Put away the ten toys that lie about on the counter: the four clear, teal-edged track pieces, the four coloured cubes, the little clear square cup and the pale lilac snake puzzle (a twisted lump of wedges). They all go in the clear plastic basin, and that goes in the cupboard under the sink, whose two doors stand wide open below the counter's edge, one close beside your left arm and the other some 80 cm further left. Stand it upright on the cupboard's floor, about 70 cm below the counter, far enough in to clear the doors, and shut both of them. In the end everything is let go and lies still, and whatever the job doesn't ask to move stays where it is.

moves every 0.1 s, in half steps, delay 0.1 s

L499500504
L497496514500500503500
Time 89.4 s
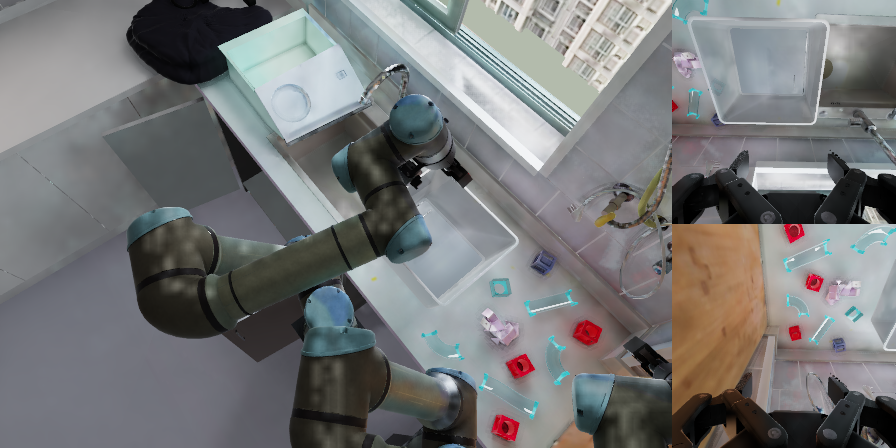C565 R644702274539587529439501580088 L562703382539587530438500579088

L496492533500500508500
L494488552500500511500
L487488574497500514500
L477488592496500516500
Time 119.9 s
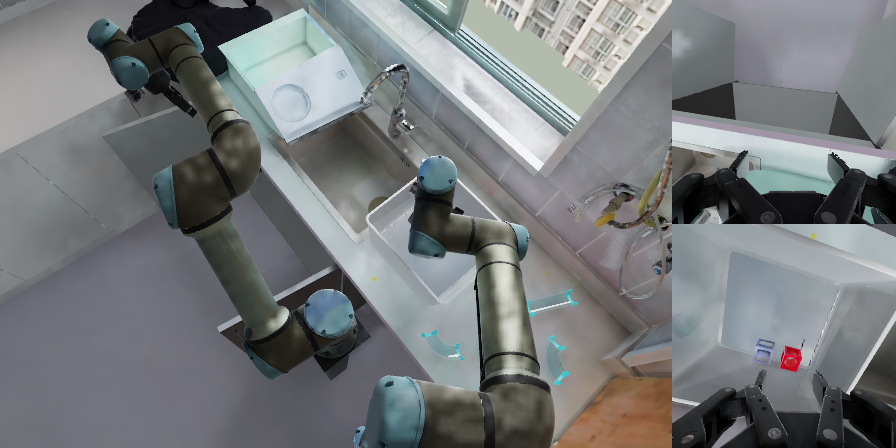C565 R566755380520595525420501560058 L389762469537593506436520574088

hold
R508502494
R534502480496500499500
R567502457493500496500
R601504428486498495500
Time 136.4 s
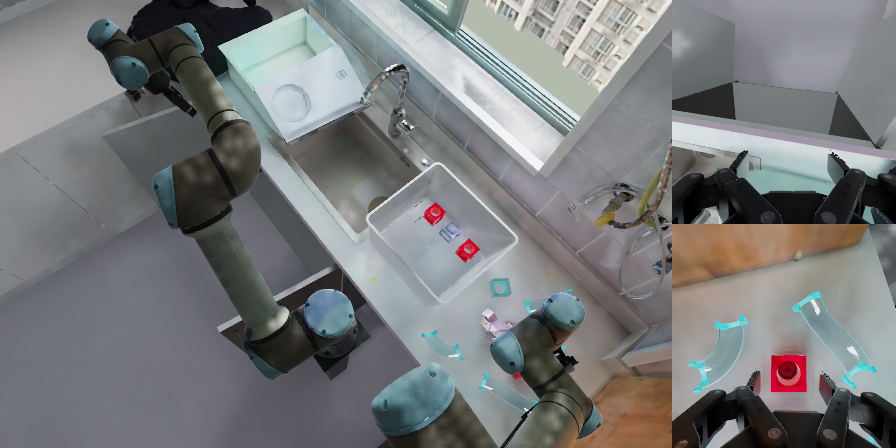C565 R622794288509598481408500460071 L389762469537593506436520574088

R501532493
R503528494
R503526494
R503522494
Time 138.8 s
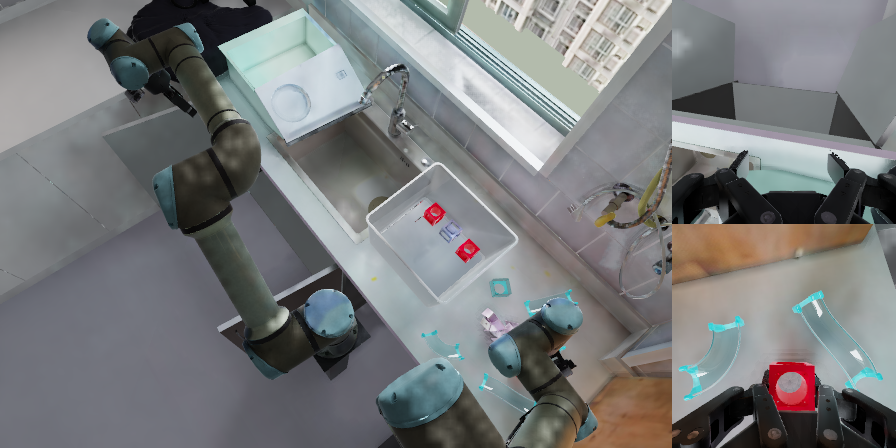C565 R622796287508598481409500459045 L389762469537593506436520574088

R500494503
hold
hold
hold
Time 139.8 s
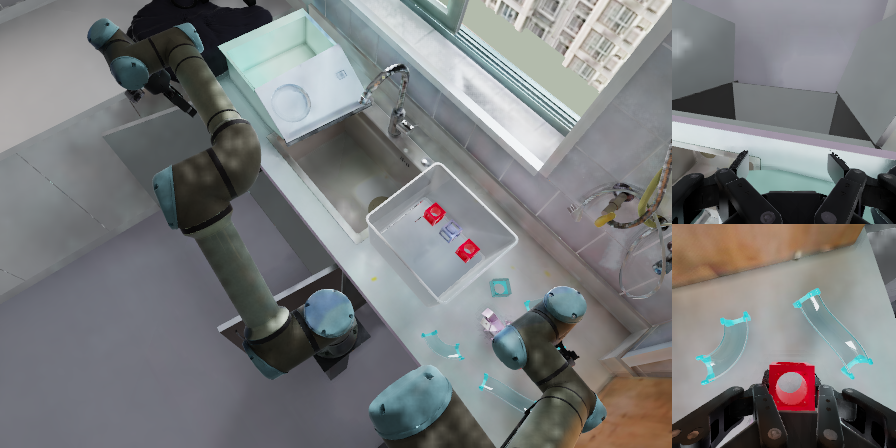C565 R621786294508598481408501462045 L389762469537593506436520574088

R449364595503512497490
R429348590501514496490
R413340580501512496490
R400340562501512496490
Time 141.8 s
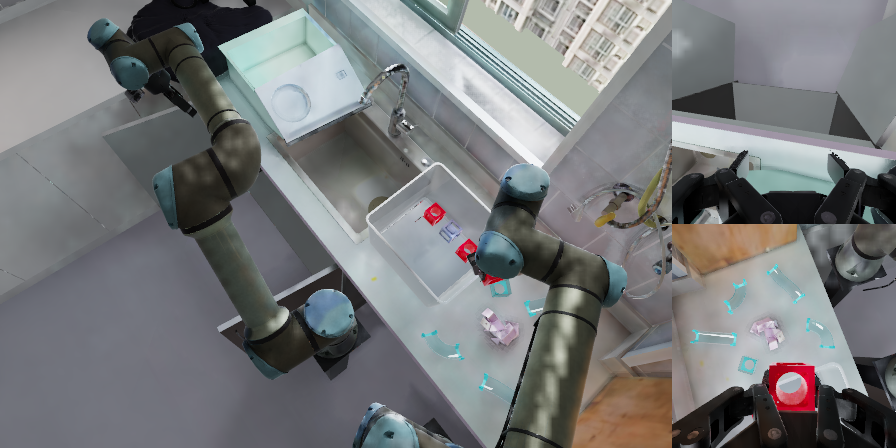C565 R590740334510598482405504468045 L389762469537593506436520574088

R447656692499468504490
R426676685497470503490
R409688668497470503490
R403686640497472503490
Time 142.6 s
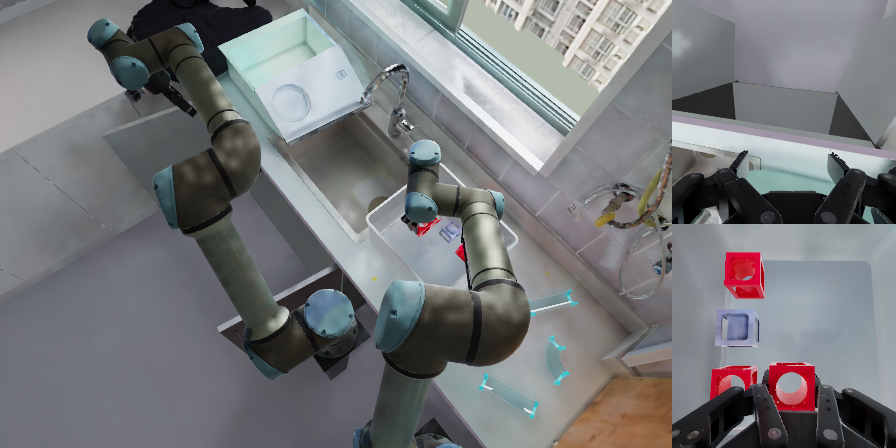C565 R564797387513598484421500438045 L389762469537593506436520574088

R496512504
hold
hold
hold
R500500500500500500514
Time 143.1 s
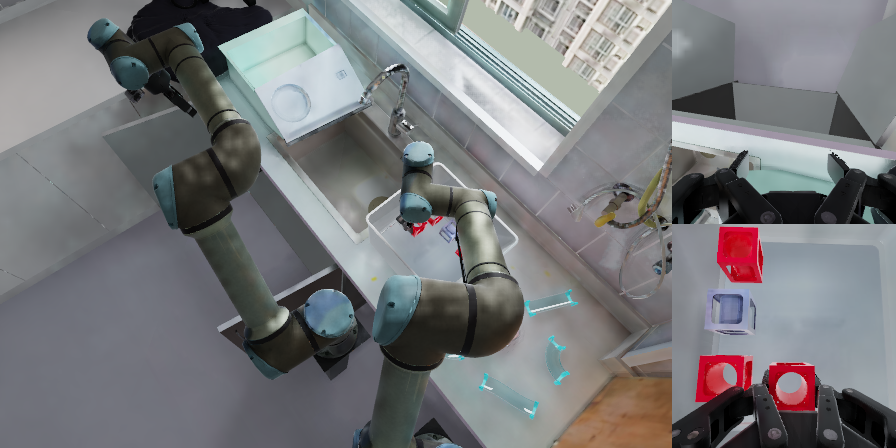C565 R562800388513598483422500437045 L389762469537593506436520574088

R500500500500500500512
R500498500500500500512
R500498500500500500508
R500488500
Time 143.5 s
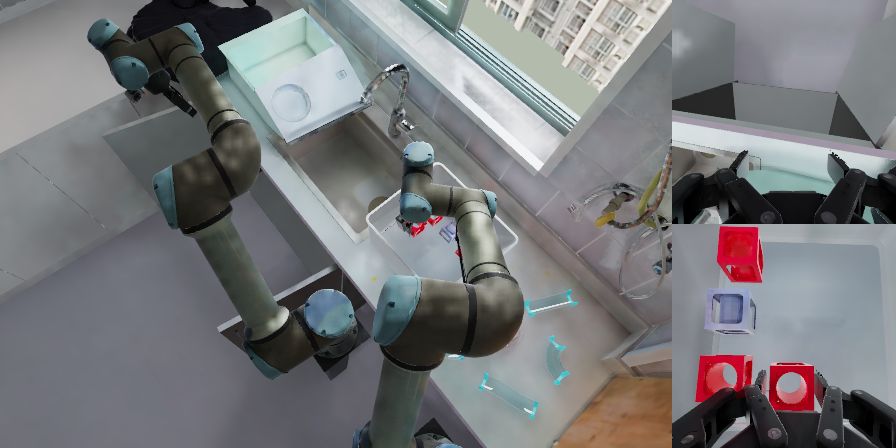C565 R562800389513598483422500437058 L389762469537593506436520574088

R500480500
R500482500
R500490500
hold
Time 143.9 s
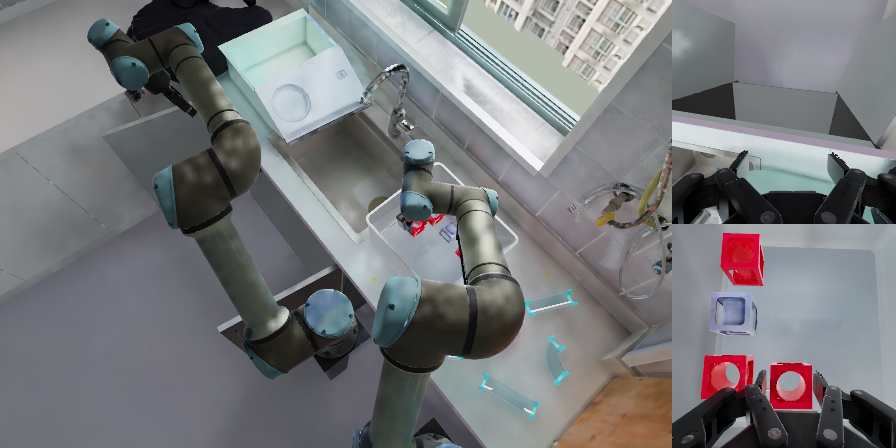C565 R562798388513598483422500437058 L389762469537593506436520574088

hold
hold
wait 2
R508488491503506500500
R526452470504524501500
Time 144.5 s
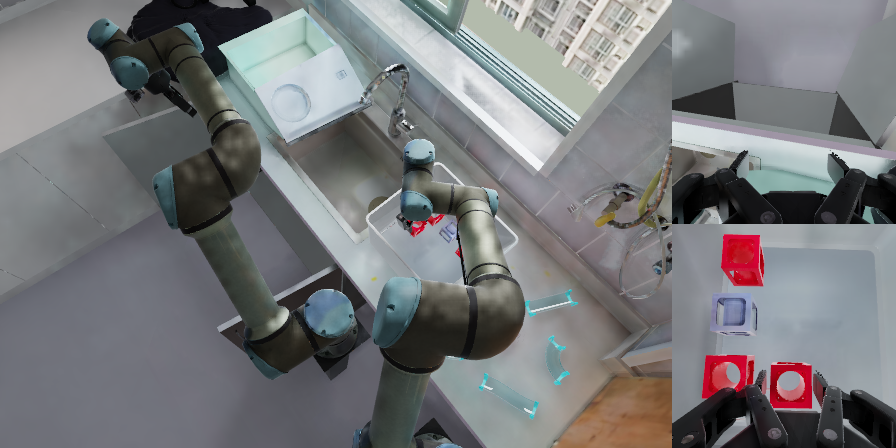C565 R562798388513598483422500437058 L389762469537593506436520574088

R550406437509546503500
R564368403510566504500
R565356379513578504500
R556362368511582506500
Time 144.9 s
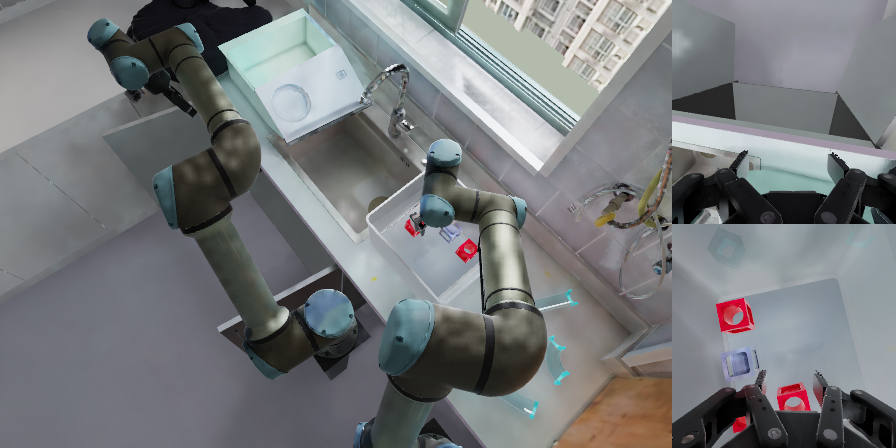C565 R570780376507599486407501463058 L389762469537593506436520574088

R544384372511576506500
R528412391509562506500
R516448426506542503500
R505478466501520501500
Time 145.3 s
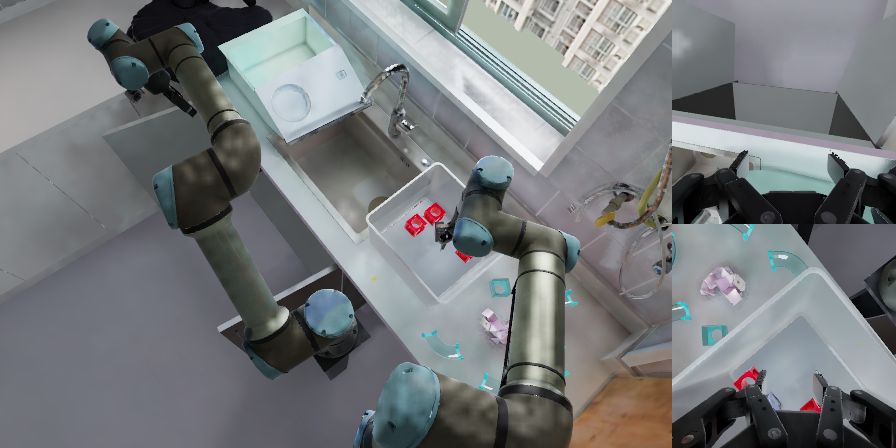C565 R578760354498600491400499507058 L389762469537593506436520574088

R501498490
hold
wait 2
R510502493500504500500
R534504474500518500500
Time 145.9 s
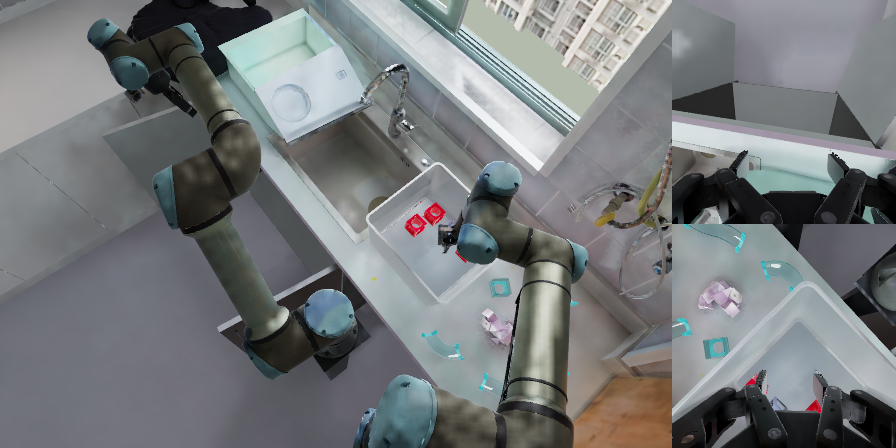C565 R578759352497600492401498513058 L389762469537593506436520574088

R567506443501540499500
R598510408503564497500
R614516377501582496500
R617522351501594496500
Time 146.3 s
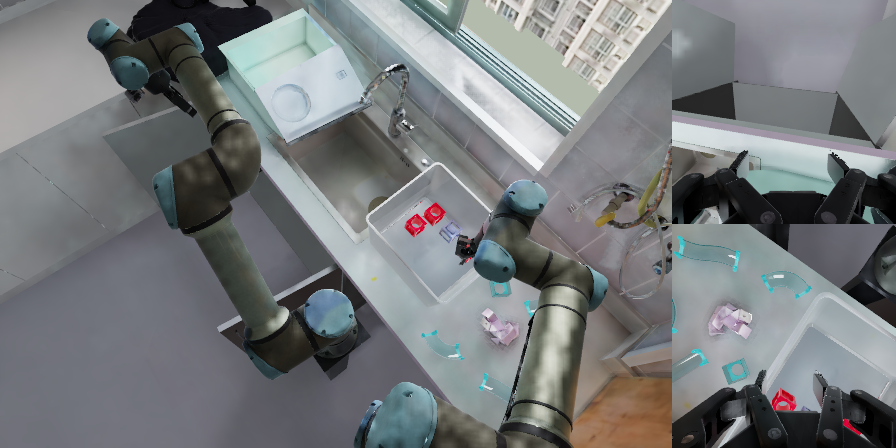C565 R591760340496600494408499540058 L389762469537593506436520575088

R610532333501604496500
R594540321503612494500
R571550318501616493500
R547556323500616494500
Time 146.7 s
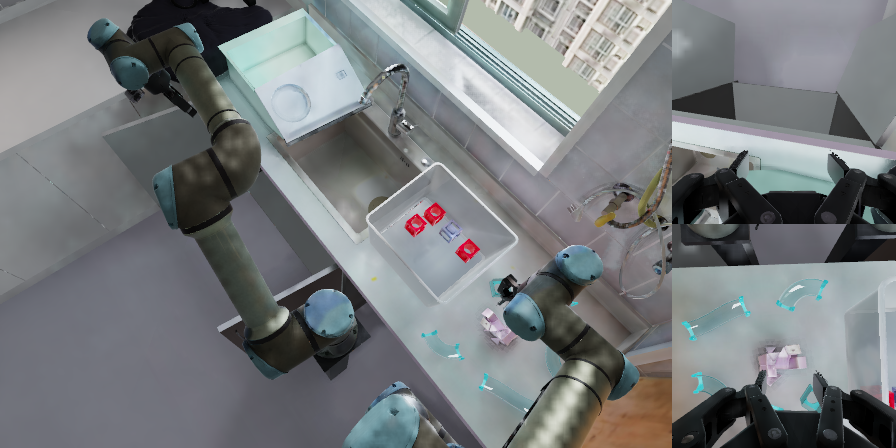C565 R610766310496600497452501588058 L389762469537593506436520575088

R528562337500610494500
R511564354501604496500
R498562378501592496500
R492554405501576496500
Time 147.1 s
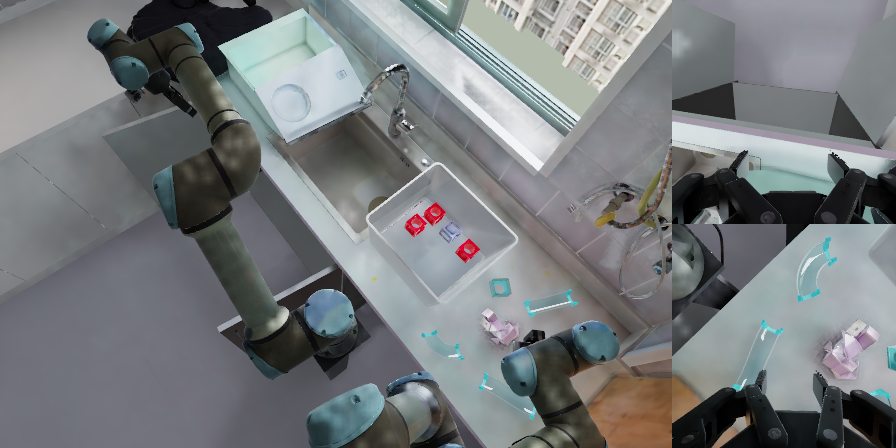C565 R614777280498600499519501598058 L389762469537593506436520575088

R491542432500558497500
R492526459501536499500
R497512480500516500500
R499504496
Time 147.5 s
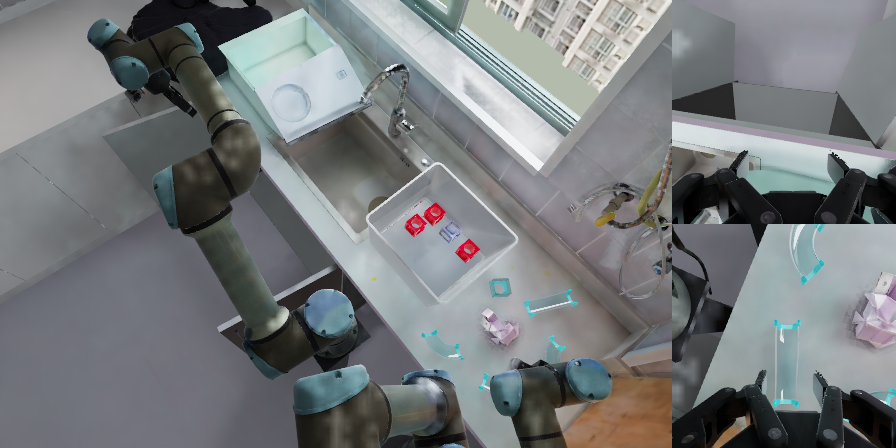C565 R613784269500600500551500586057 L389762469537593506436520575088

hold
hold
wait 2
R501512499500500500507
R504524499500500500507
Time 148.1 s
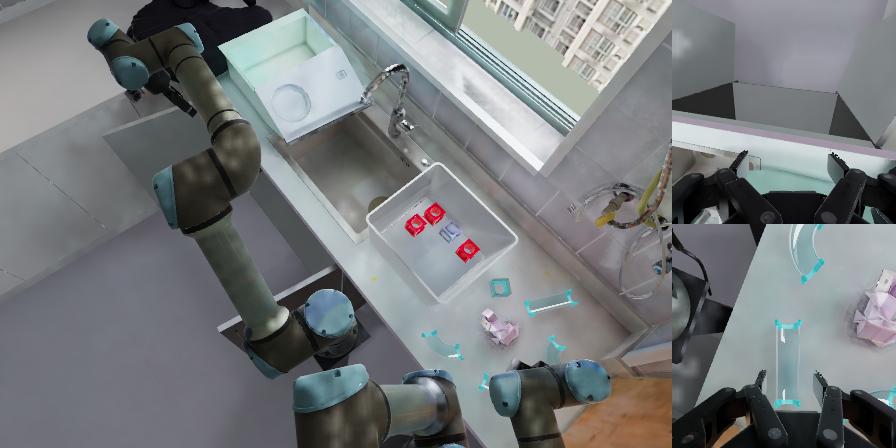C565 R613785268500600500552500586057 L389762469537593506436520575088

R504532499500500500507
R504532499
R506532497
R504522499
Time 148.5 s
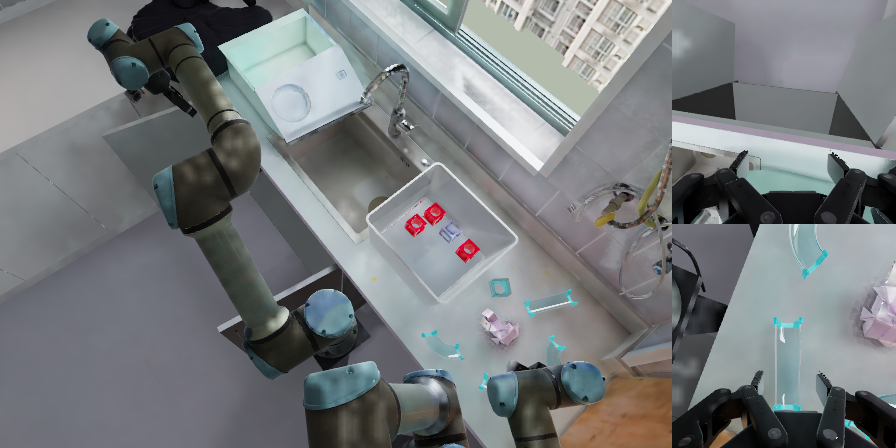C565 R614790268500600500552500586064 L389762469537593506436520575088

R503522500
R500524500
R500532500
R500532500
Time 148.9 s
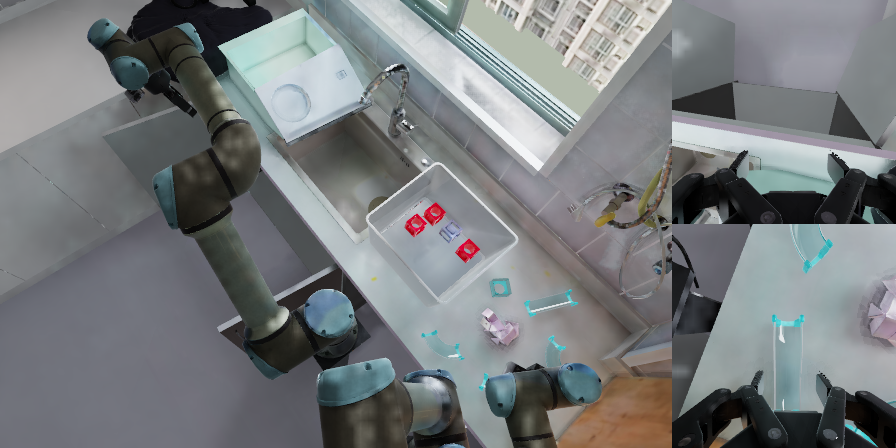C565 R614795268500600500552500586064 L389762469537593506436520575088

R500532500
R499530499
R500526500
R500520500
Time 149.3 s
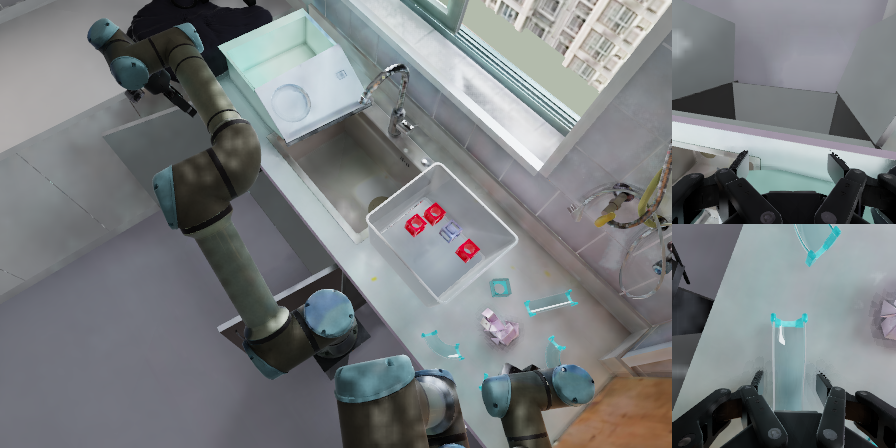C565 R614800268500600500552500586064 L389762469537593506436520575088

R500516500
R500512500
R500508500500500500460
R500502500500500500460
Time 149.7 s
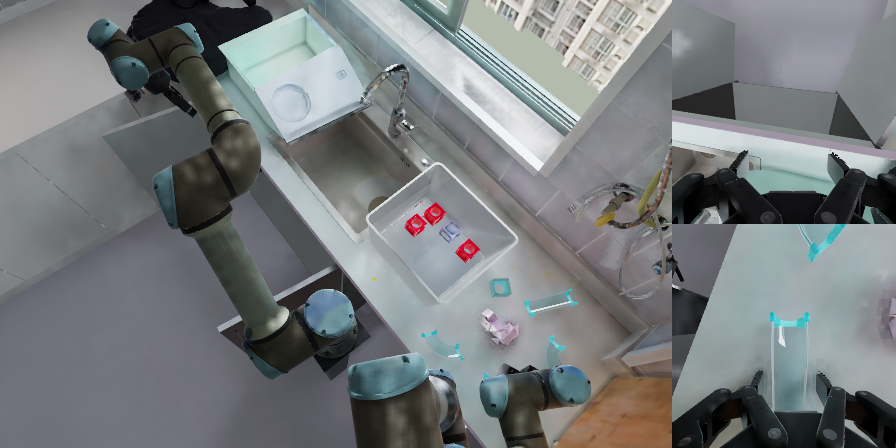C565 R614803268500600500552500586064 L389762469537593506436520575088

R500500500500500500460
R500500500500500500460
R501500499500500500463
R500500500500500500463
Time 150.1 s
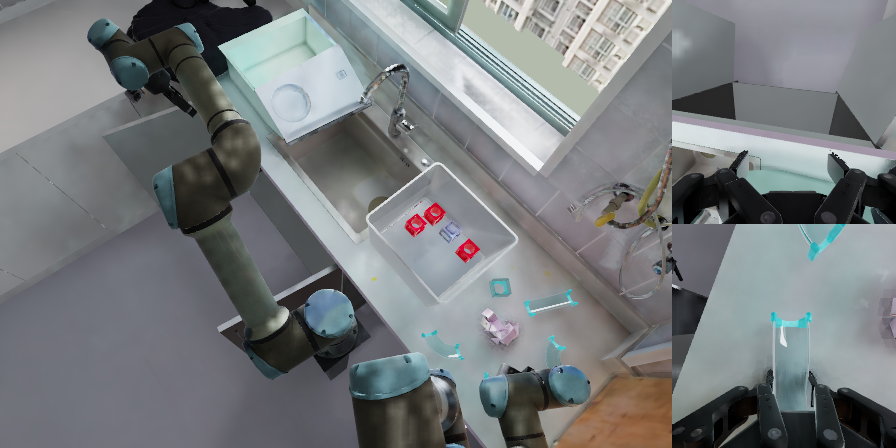C565 R614803268500600500552500586038 L389762469537593506436520575088

R500500500500500500463
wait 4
R500488500
R500476500
R501464499
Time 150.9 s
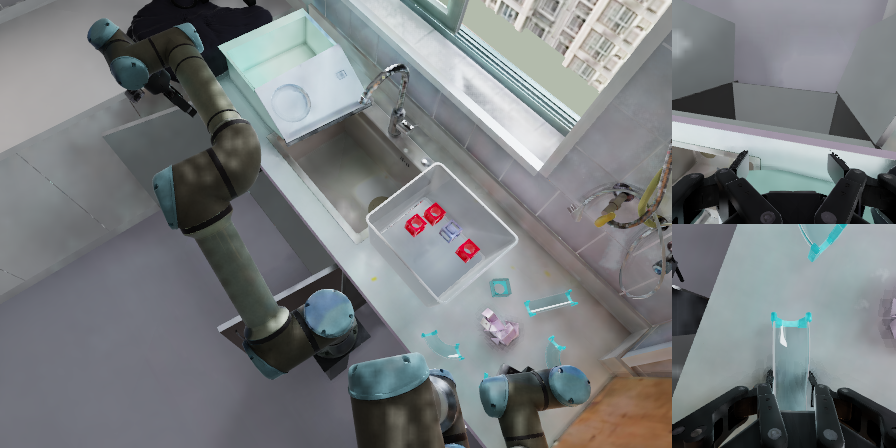C565 R614803268500600500552500586038 L389762469537593506436520575088

R503464500
R503466500
R503474500
R500486500
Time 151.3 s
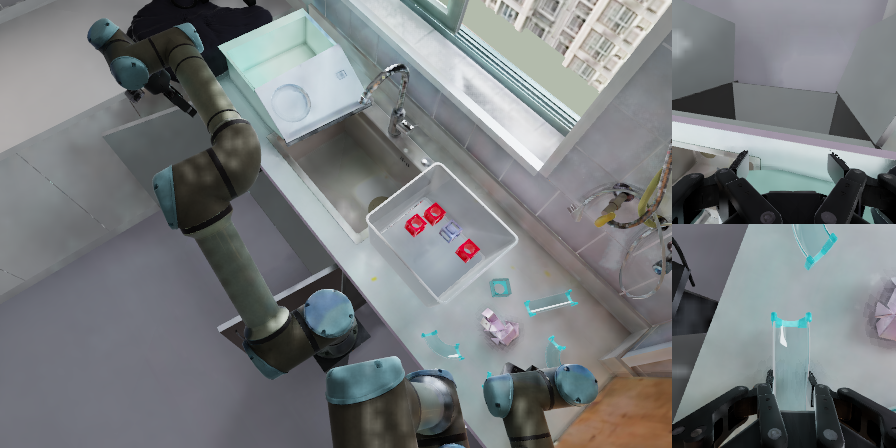C565 R614796268500600500552500586038 L389762469537593506436520575088

R500494500
hold
hold
hold
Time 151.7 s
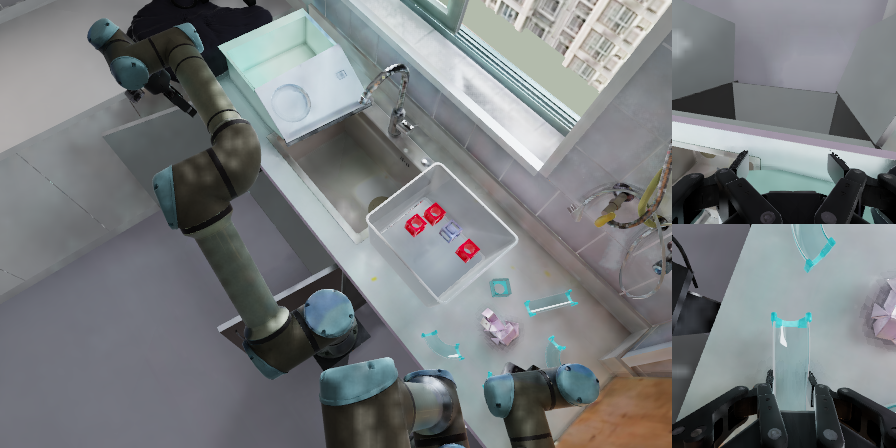C565 R614795268500600500552500586038 L389762469537593506436520575088

hold
R504494507500496500490
R509482523500488500490
R513464549500474500490
R514444580500460500490
R510428610501446501490
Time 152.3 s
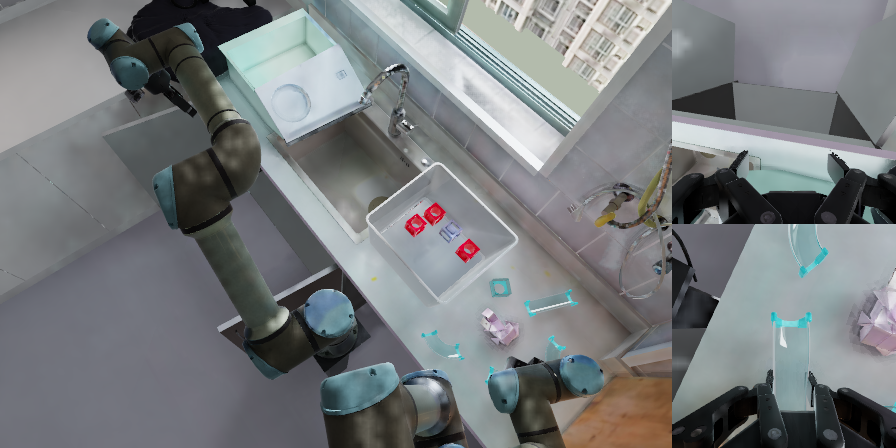C565 R616790276500600500539500592038 L389762469537593506436520575088

R497416634500438503490
R481408657500432503490
R457404673499428501490
R432404682500424500490
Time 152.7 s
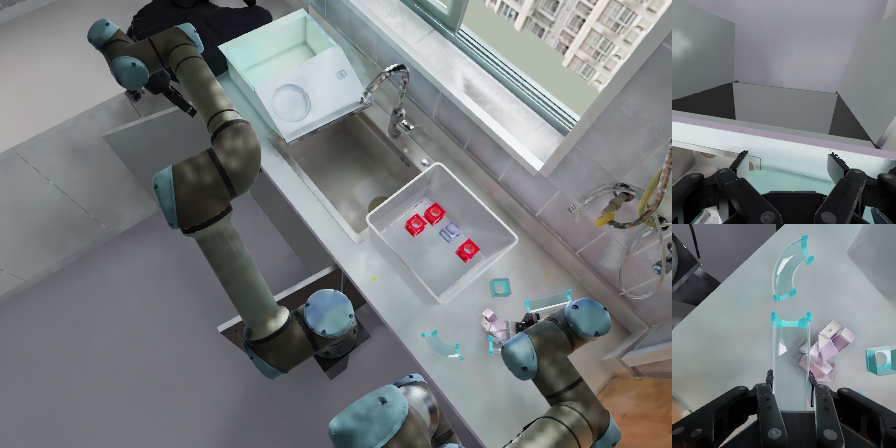C565 R614775299499600500505500600038 L389762469537593506436520575088

R403406679501424501490
R382410670501428501490
R369420652500434503490
R366430629499440501490
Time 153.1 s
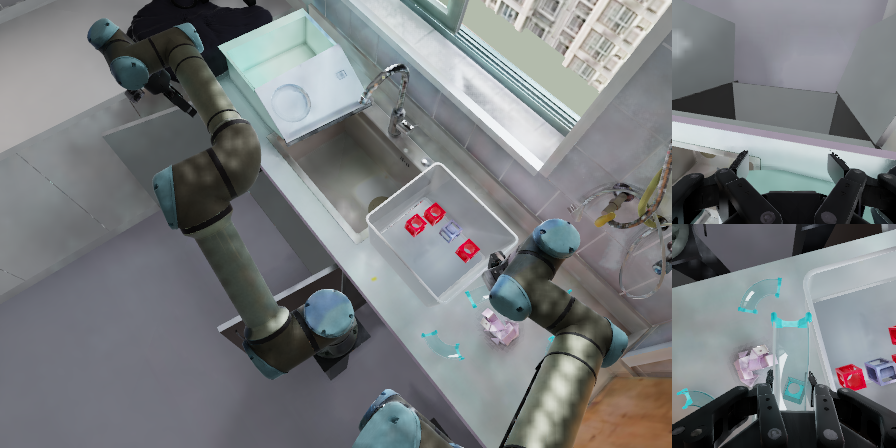C565 R597758331498600500459500591038 L389762469537593506436520575088

R375444602499450501490
R398458573500462500490
R434476542500476500490
R470490516500490500490
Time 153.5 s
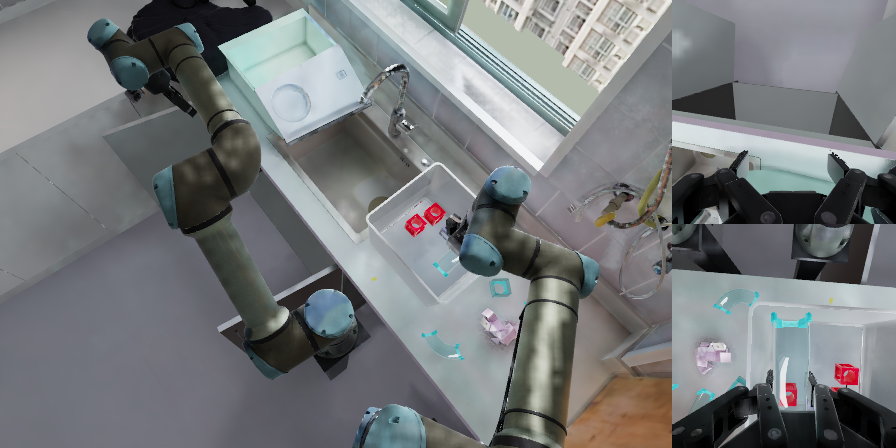C565 R575748349498600499433500574038 L389762469537593506436520575088

R494498503
hold
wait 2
R500516508
R499554527
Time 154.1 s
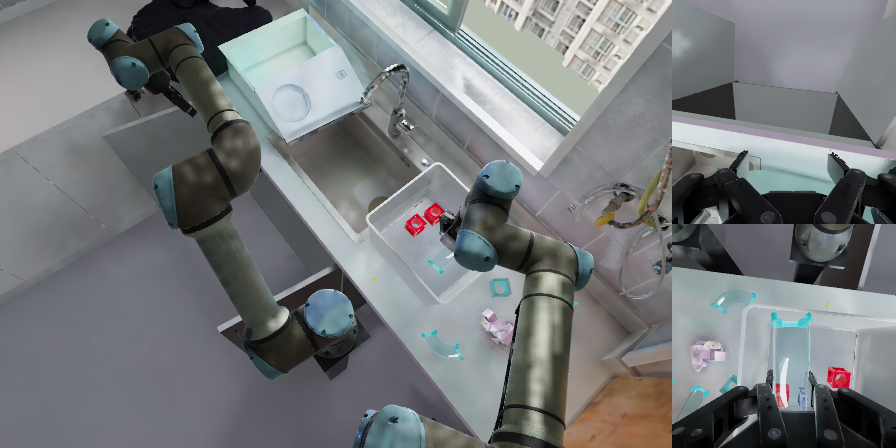C565 R574748350498600499432500573038 L389762469537593506436520575088

R495608551501504499490
R488654564501506499490
R478684563500508497490
R471692550499506499490
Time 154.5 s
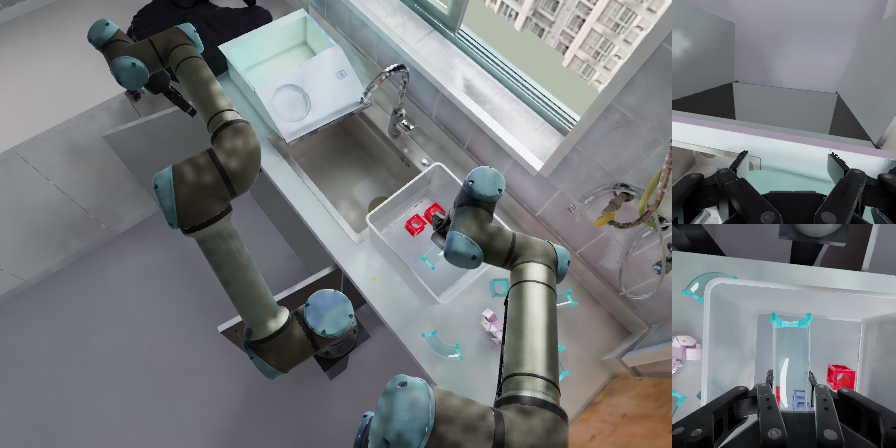C565 R573768359499600500434499575038 L389762469537593506436520575088

R468680533499506499490
R471648519501506499490
R477598506
R489544500
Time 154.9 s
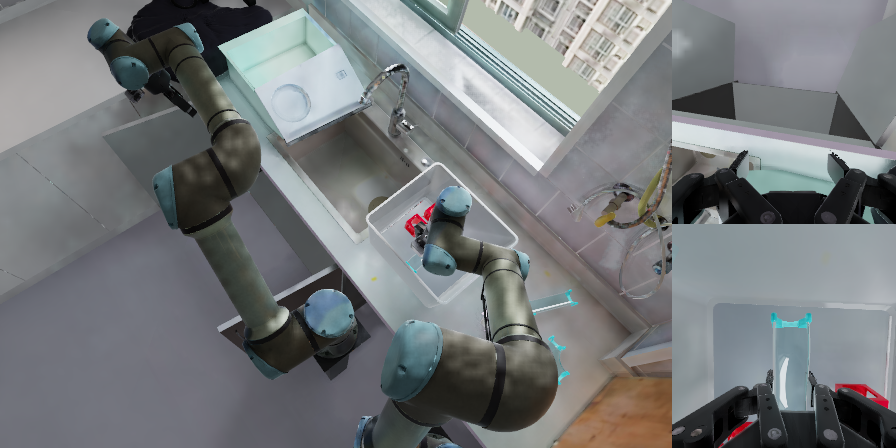C565 R568798365500600500437500578038 L389762469537593506436520575088

R496510499
hold
hold
hold
R500500500500500500514
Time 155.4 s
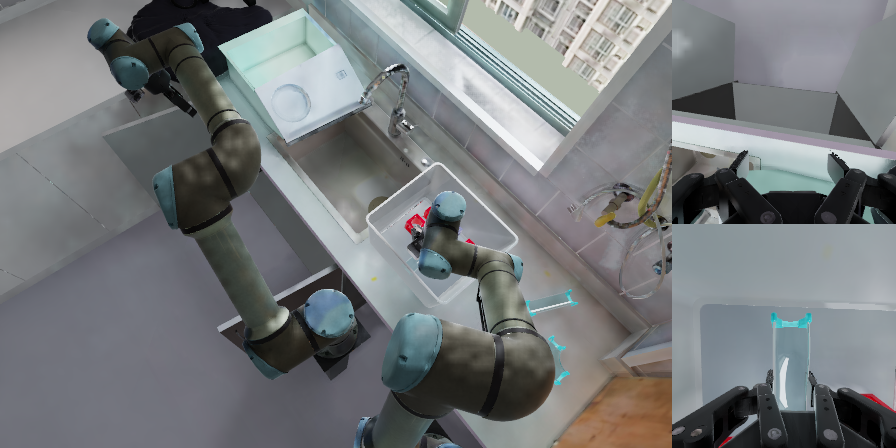C565 R567801365500600500437500578038 L389762469537593506436520575088

R500500500500500500512
R500500500500500500512
R500498500500500500508
R500490500
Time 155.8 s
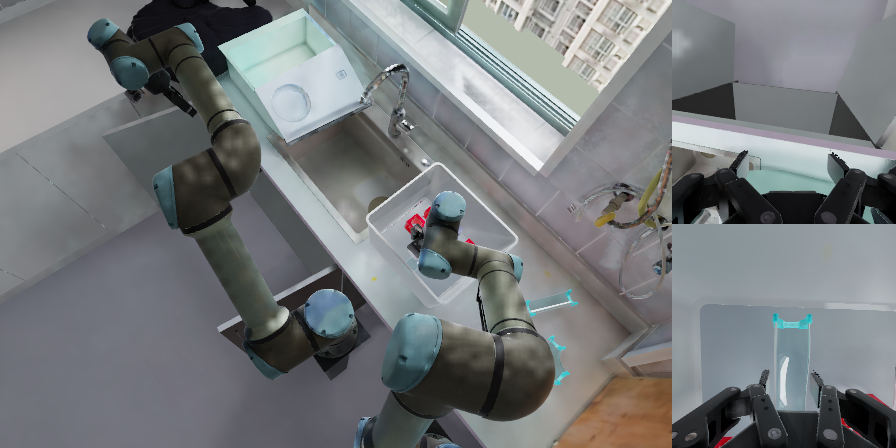C565 R567801365500600500437500578050 L389762469537593506436520575088

R500482500
R500482500
R500490500
hold
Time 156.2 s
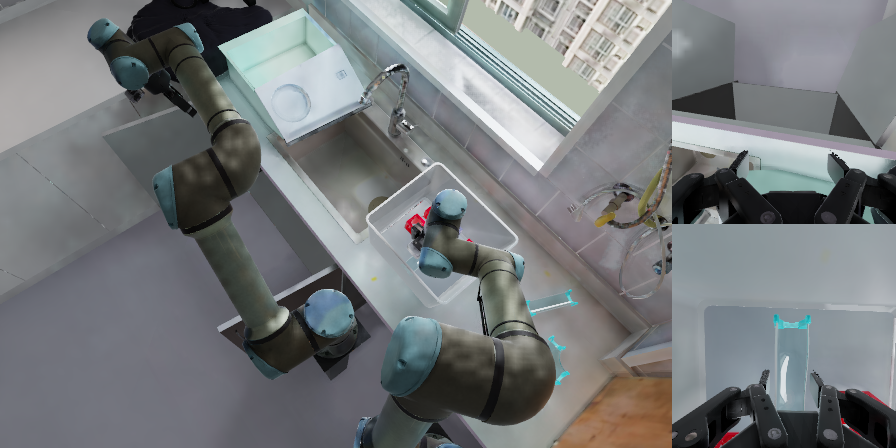C565 R567799365500600500437500578050 L389762469537593506436520575088

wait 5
R557438516506508497500
R679290529520524486500
R667304526518522487500
R705236488522530480500
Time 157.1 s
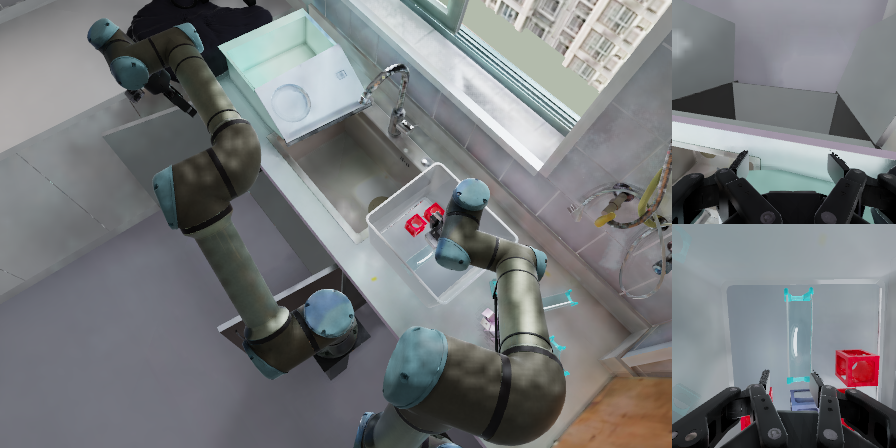C565 R583779368505600506444498583050 L389762469537593506436520575088

R656286460517524483500
R635312464515522484500
R532454487504504496500
hold
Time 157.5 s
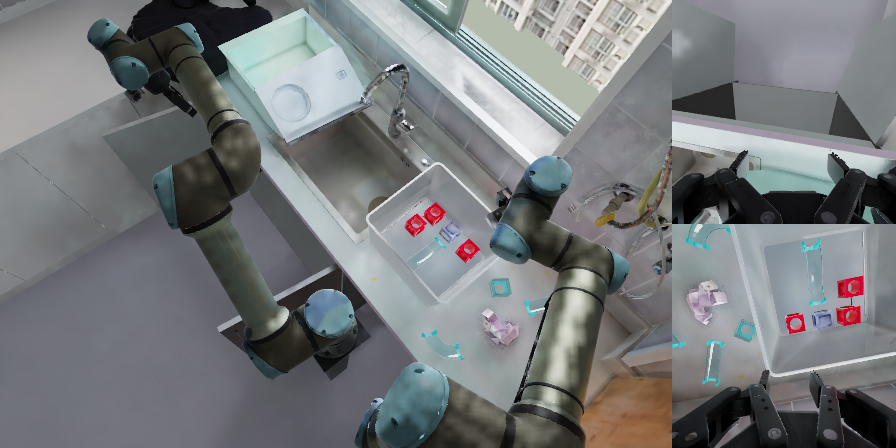C565 R609745364516598515455494589050 L389762469537593506436520575088

hold
hold
R525522491499504501500
R590568468497512500500
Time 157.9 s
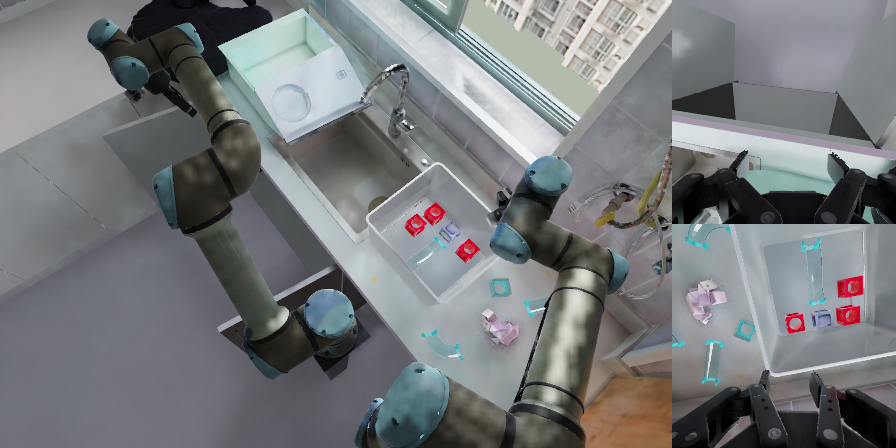C565 R610745364516598515455494589050 L389762469537593506436520575088

R669626427494520497500
R715668383493526496500
R646618410494518497500
R627612395496520499500
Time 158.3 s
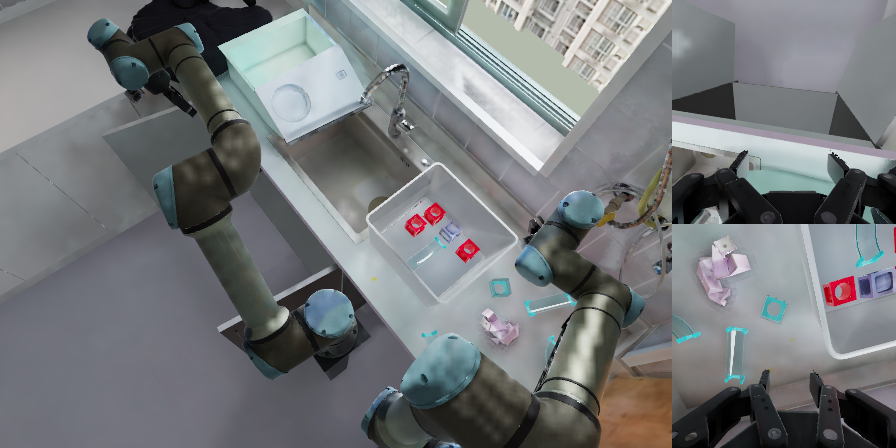C565 R637766350519598510466497594050 L389762469537593506436520575088

R610604390496518499500
R610606381494518500500
R547548443497508500500
R511512486
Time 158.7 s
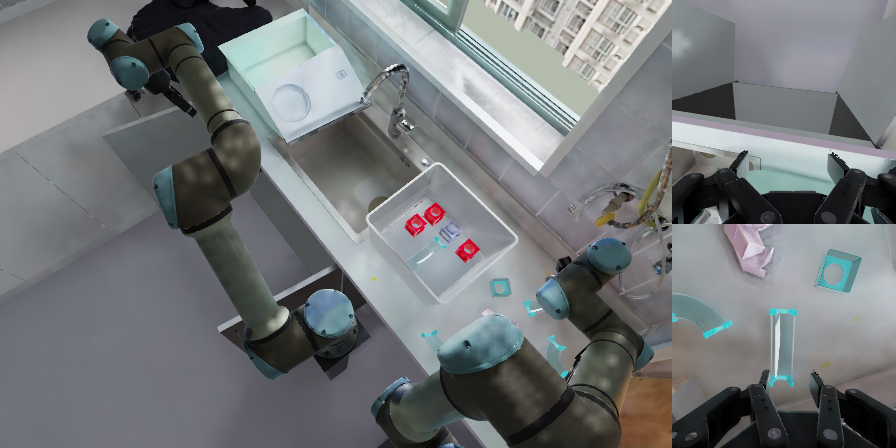C565 R656784332520598505476500597050 L389762469537593506436520575088

hold
hold
hold
R503512500500500500514
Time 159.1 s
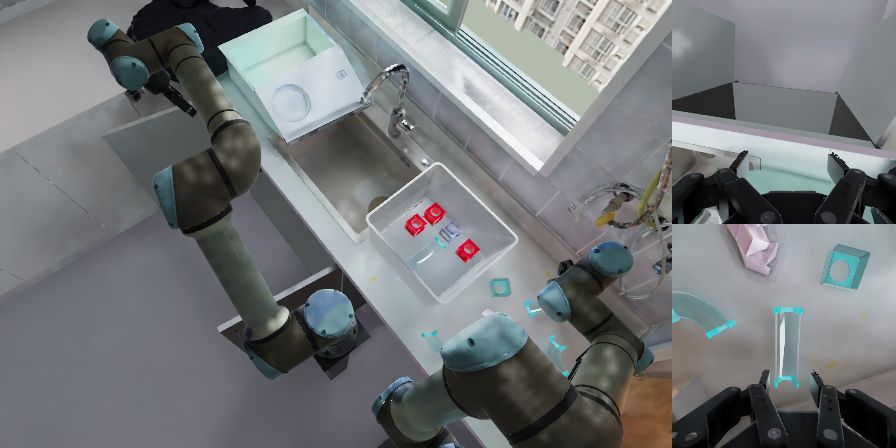C565 R657785331520598505476500597050 L389762469537593506436520575088

R506524500500500500514
R506534500500500500513
R506534500
R504534501
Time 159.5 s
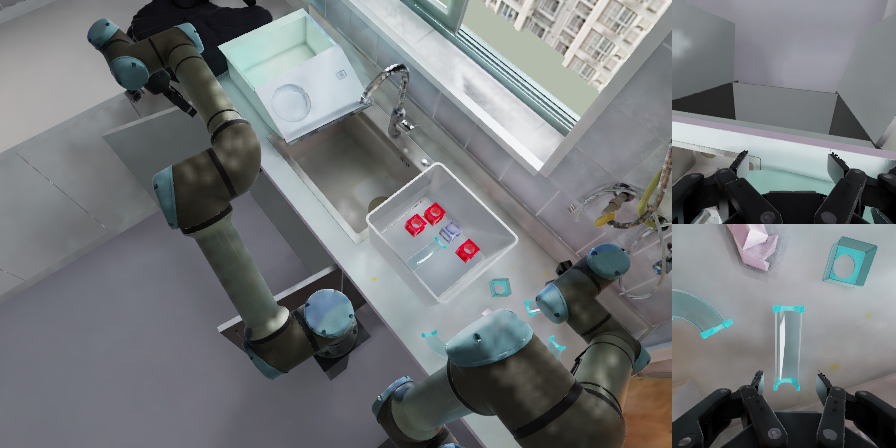C565 R658788331520598505476500597064 L389762469537593506436520575088

R506532500
R506532500
R506532500
R507534501
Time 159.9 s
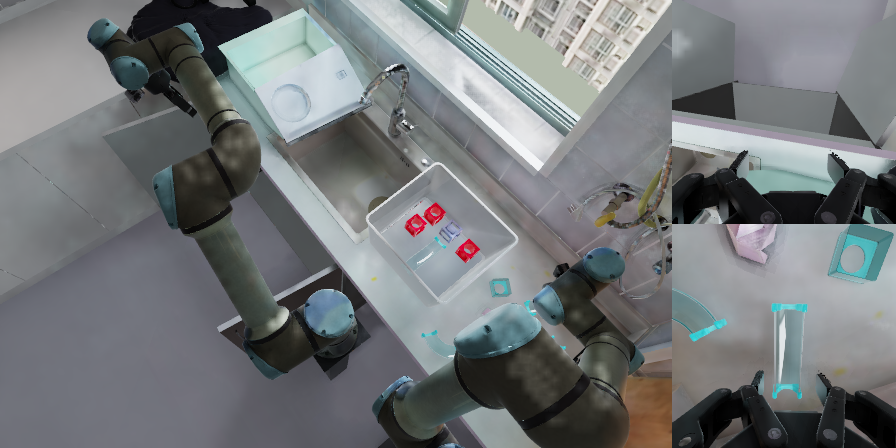C565 R659794332520598505476500597064 L389762469537593506436520575088

R507532501
R507530501
R504528501
R503524500
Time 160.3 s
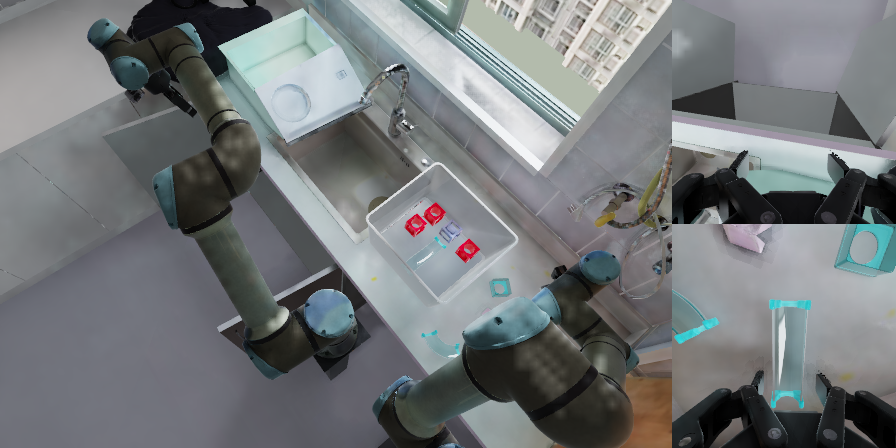C565 R660799332520598505476500597064 L389762469537593506436520575088

R503518500
R503514500
R501508499499500501460
R501504499500500500460
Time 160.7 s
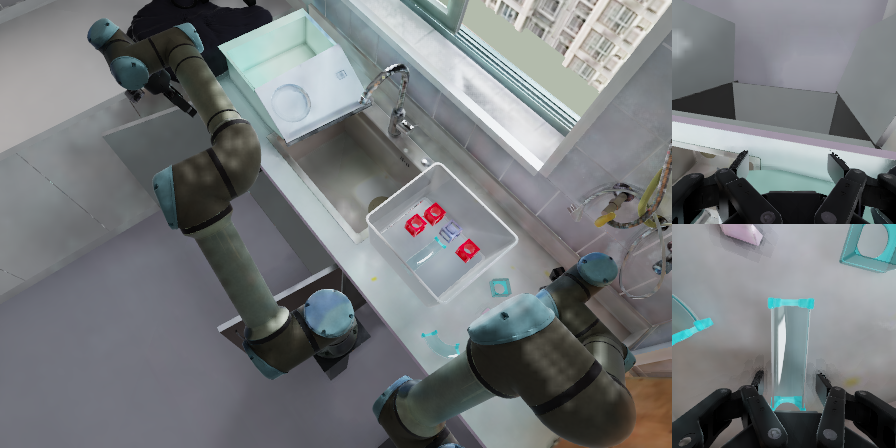C565 R660803332520598505476500597063 L389762469537593506436520575088

R501500499500500500460
R503500500500500500460
R500500500500500500463
R500500500500500500463
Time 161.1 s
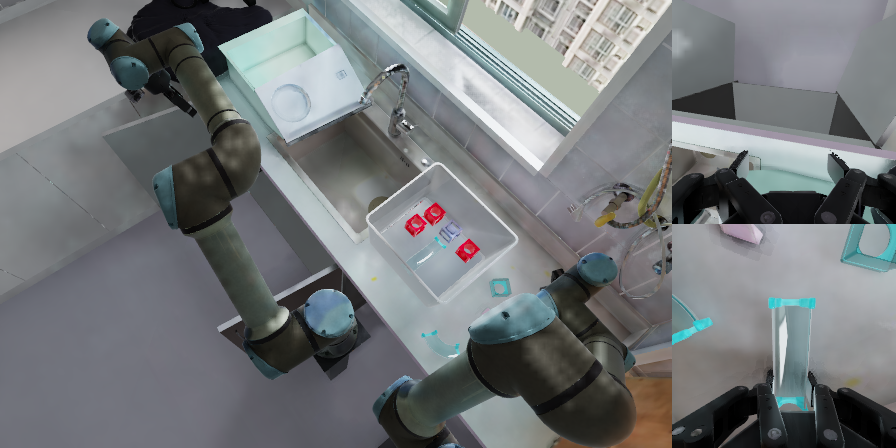C565 R660803332520598505477500597038 L389762469537593506436520575088

R500502500500500500463
hold
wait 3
R499488499
R499476499
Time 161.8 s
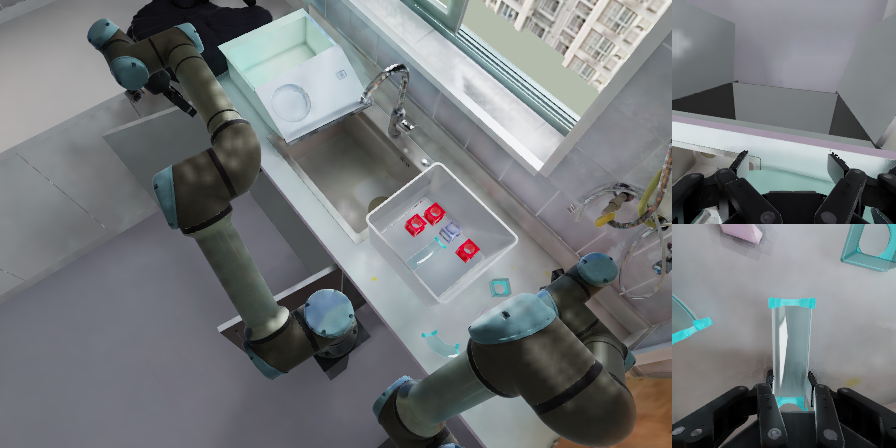C565 R660803332520598505477500597038 L389762469537593506436520575088

R499466499
R499464501
R497464500
R497470500
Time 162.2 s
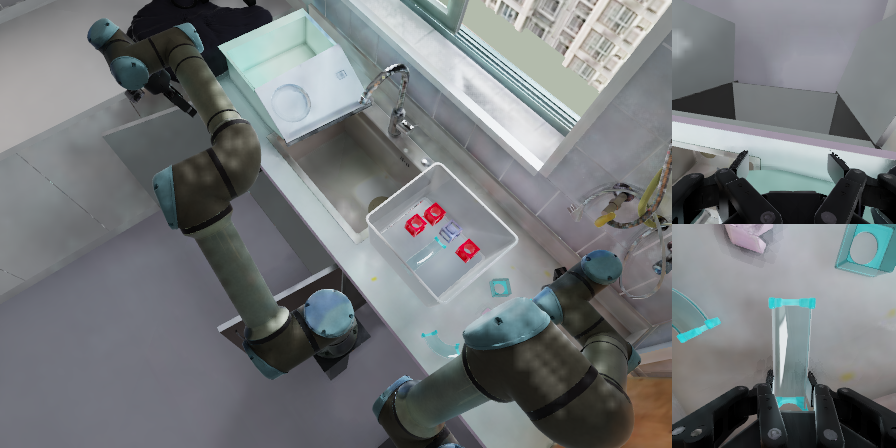C565 R660797332520598505476500597038 L389762469537593506436520575088

R500482500
R501492501
R501496501
hold
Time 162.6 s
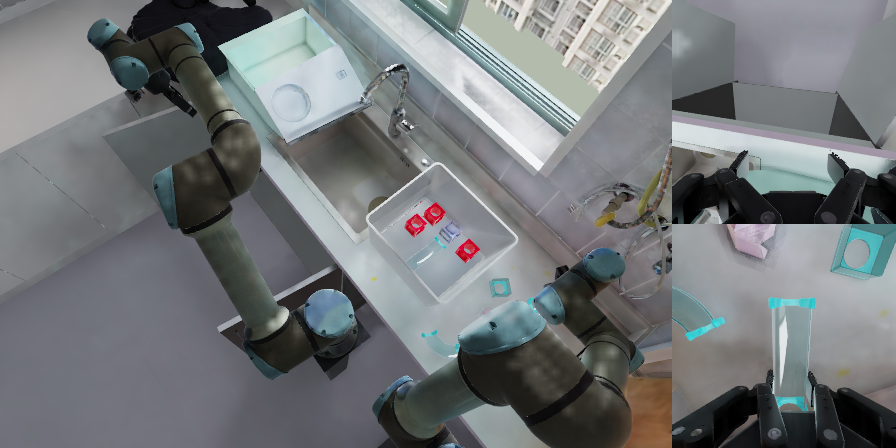C565 R660795332520598505477500597038 L389762469537593506436520575088

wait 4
R490488507499498499490
R458456526497492497490
R412410551494486494490
R361364565491478492490
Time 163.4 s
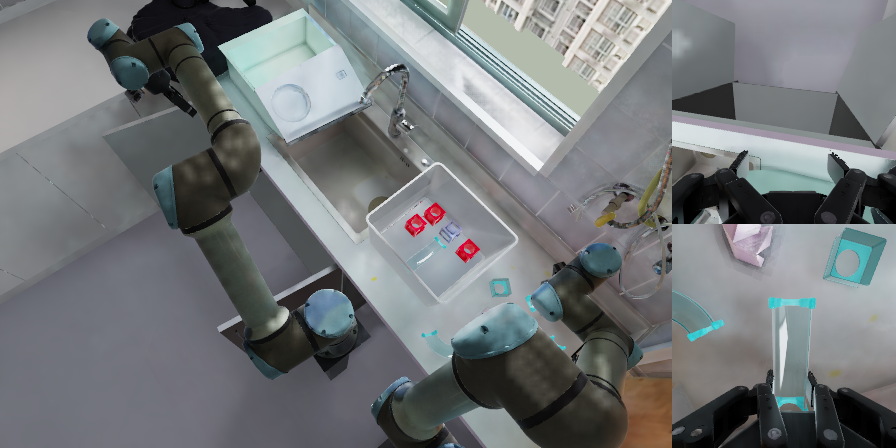C565 R655790334521598504474502596038 L389762469537593506436520575088

R321332563490474487490
R290310544490470485490
R274302514491470483490
R276306480493468482490
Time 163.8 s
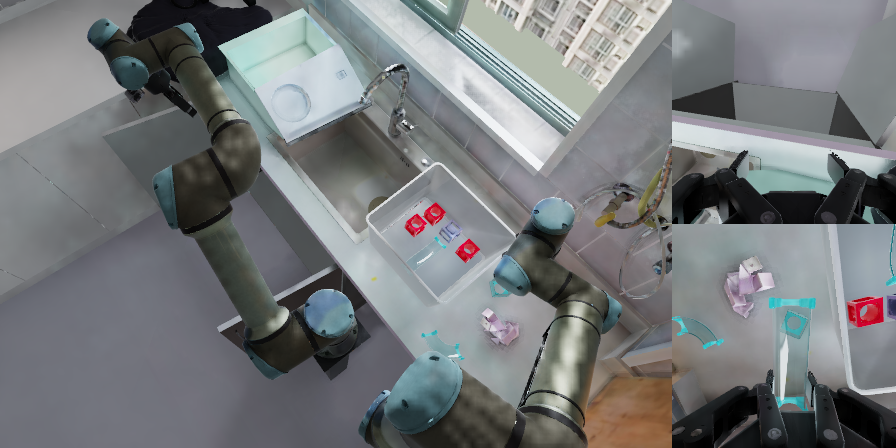C565 R622760344528596502459510590038 L389762469537593506436520575088

R296324452496470482490
R328350436498474484490
R370386435500480489490
R422428454501486493490
